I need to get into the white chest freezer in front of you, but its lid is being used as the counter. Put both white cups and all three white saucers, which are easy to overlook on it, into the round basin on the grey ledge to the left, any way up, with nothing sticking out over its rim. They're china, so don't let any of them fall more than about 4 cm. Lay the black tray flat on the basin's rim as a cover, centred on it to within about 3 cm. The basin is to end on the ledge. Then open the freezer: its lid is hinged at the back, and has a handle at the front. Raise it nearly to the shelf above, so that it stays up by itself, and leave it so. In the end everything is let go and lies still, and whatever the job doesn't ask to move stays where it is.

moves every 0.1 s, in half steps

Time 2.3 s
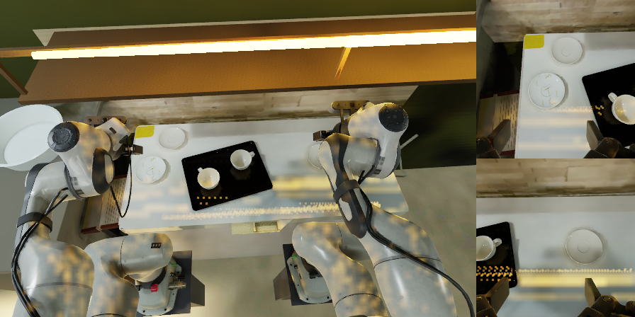C559 R580692387495588548600502507088e573646236 L398694371495589546600503505087e425648223

L497522510496492485492
L494544521491484471492
L492562533488478458485
L491572543487476454493
L491574549485474452485
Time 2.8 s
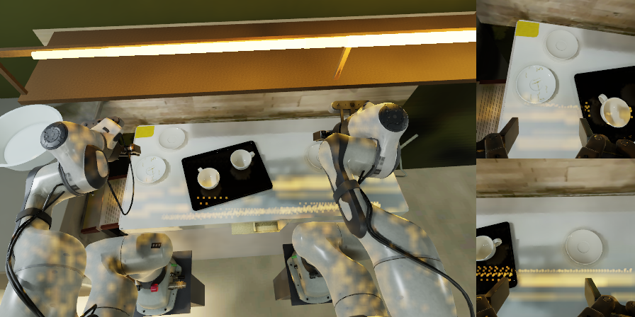C559 R580692387495588548600502507088e573646236 L397703374508590542598485514072e422641229

L490572551485472452492
L492566553485472452485
L494562556485472452492
L496562556485474452485
L494562558485474452492
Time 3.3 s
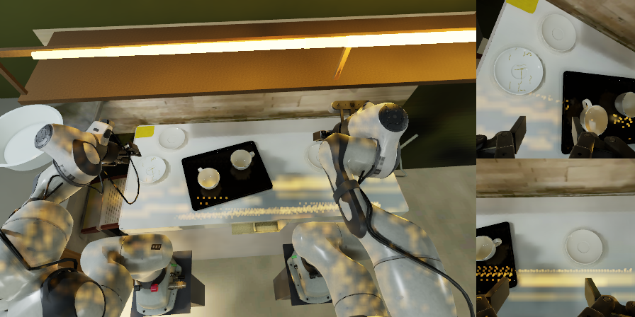C559 R580692387495588548600502507088e573646236 L395717380529588537585458533053e414629245

L490564555487474454486
L486568555487474456493
L482572550488474460487
L481576548490474463493
L477580544494474467488
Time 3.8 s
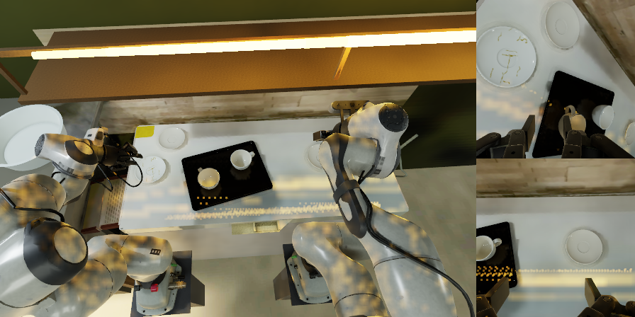C559 R580692387495588548600502507088e573646236 L393731386548579537562439550036e405622264

L474584539495472469494
L468588533497472475490
L465590526498472482495
L469568523497480490500
L468570515500480496500
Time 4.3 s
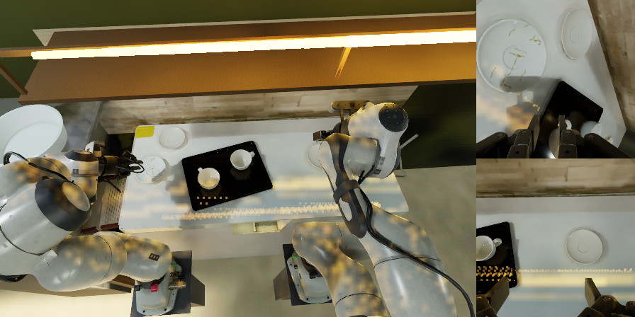C559 R580692387495588548600502507088e573646236 L389746389553572545541432560026e402620283

L464572512502478498500
L467570506504478500500
L462580496503476506500
L461586488505476511500
L464588482504476515500
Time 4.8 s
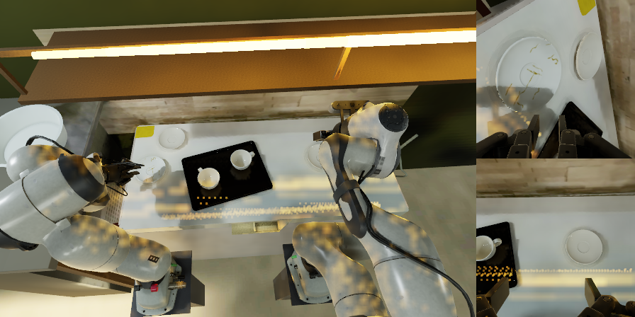C559 R580692387495588548600502507088e573646236 L383757389546569555532429563026e404620296

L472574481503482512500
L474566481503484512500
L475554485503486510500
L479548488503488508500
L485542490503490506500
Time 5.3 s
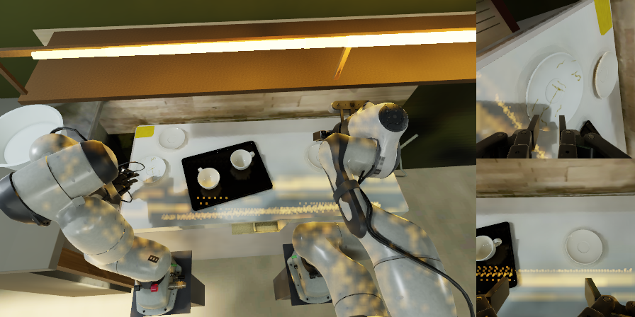C559 R580692387495588548600502507088e573646236 L377770385534571562529430565026e407622309

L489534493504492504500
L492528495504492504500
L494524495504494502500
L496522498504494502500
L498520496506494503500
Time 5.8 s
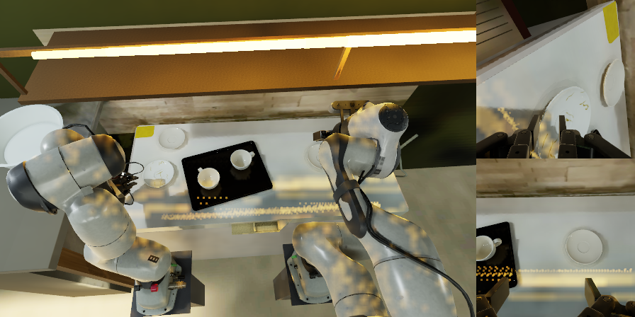C559 R580692387495588548600502507088e573646236 L375775384529571564528430566026e408624315

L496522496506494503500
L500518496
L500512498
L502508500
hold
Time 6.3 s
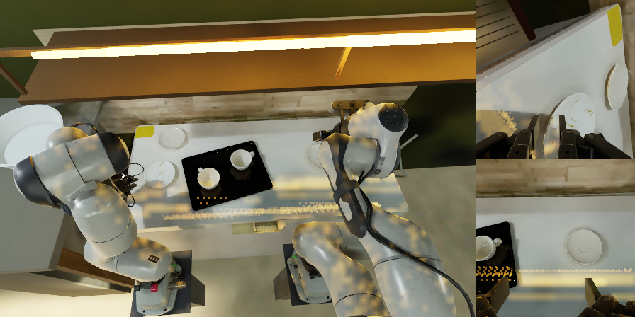C559 R580692387495588548600502507088e573646236 L375777383527571564527430566026e409625318

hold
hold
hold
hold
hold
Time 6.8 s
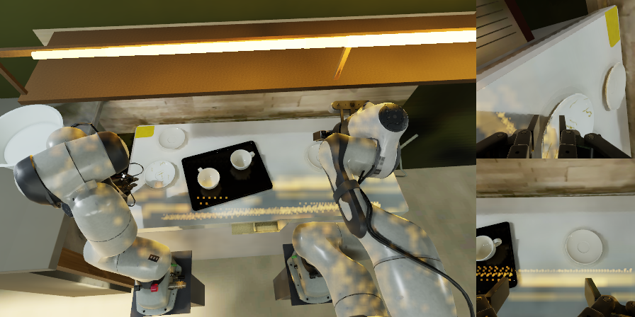C559 R580692387495588548600502507088e573646236 L375777384527570566527429565026e409625319

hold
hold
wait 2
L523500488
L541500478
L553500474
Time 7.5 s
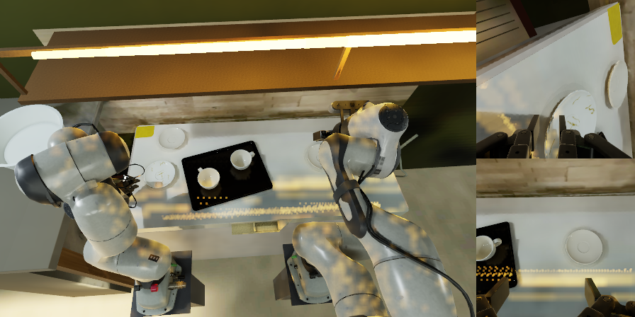C559 R580692387495588548600502507088e573646236 L377779382527570566527429565026e409626319

L546494481
L544486487
L539482490
L537480490
L537480490
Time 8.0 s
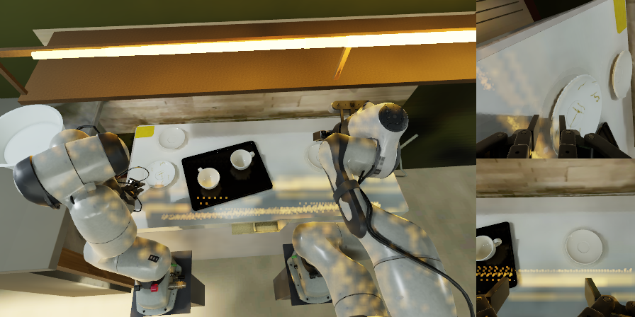C559 R580692387495588548600502507088e573646236 L383780378527570565527429565026e409625317

L533480492
L533480494
L531482493
L531482493
L527482495
